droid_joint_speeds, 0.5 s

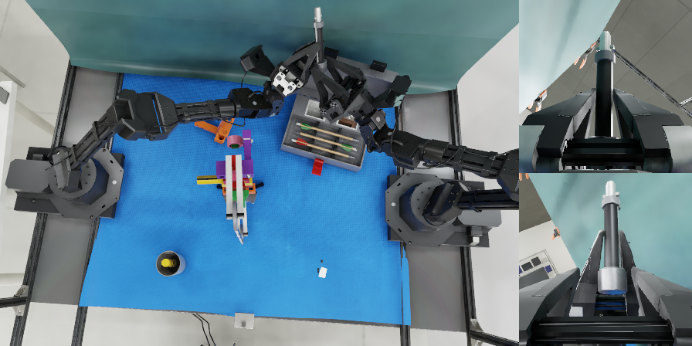R joints -27 -15 52 14 -62 17, 223 -127 362, 60 71 36, 79 -44 -44, 50. L joints 22 46 -23 -6 -85 -54, 254 -111 387, 28 -41 87, -78 42 45, 15. Camera -195 -21 1047, 25 1 -97, 8 -100 1

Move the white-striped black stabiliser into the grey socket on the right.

[0.00, 0.00, 0.00, 0.00, 0.00, 0.00, 0.25, 0.00, 0.00, 0.00, 0.00, 0.00, 0.00, 1.00]
